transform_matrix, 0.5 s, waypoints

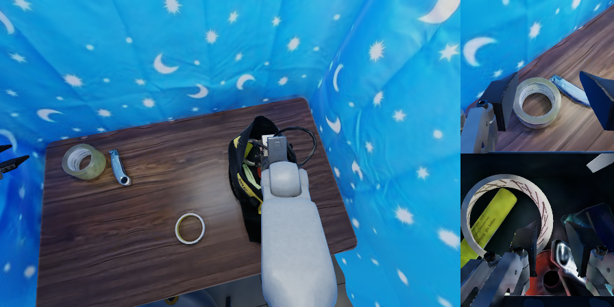R 726 -368 61, 55 2 -83, 13 -99 7, 28. L 590 272 267, 72 -31 -62, -39 -92 0, 60. Camera 454 -267 758, 34 3 -94, 9 -100 0
right matrix: 0.823 0.132 0.552 0.726 0.148 -0.989 0.017 -0.368 0.549 0.068 -0.833 0.061; gripper: 0.028
left matrix: 0.568 -0.392 0.723 0.590 -0.239 -0.920 -0.311 0.272 0.788 0.004 -0.616 0.267; gripper: 0.060

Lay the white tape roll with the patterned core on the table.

right matrix: 0.826 0.136 0.547 0.740 0.136 -0.990 0.040 -0.369 0.547 0.041 -0.836 0.018; gripper: 0.029
left matrix: 0.568 -0.391 0.724 0.590 -0.239 -0.920 -0.310 0.272 0.788 0.003 -0.616 0.267
